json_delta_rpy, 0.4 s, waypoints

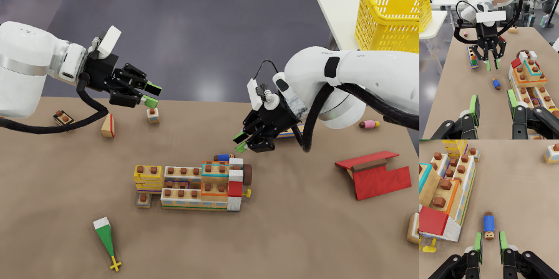R 569 -87 65, -13 70 -70, 98 18 -1, 28. L 603 127 196, -7 -91 -40, -99 1 16, 45. Camera 12 -32 778, 62 3 -78, 4 -100 0

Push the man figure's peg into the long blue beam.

{"right": {"position": {"x": -3.0, "y": 8.9, "z": -11.6}, "rotation": {"roll": -0.1, "pitch": 0.1, "yaw": -0.1}, "grip": 0.33}, "left": {"position": {"x": 0.0, "y": 0.0, "z": 0.1}, "grip": 0.50}}
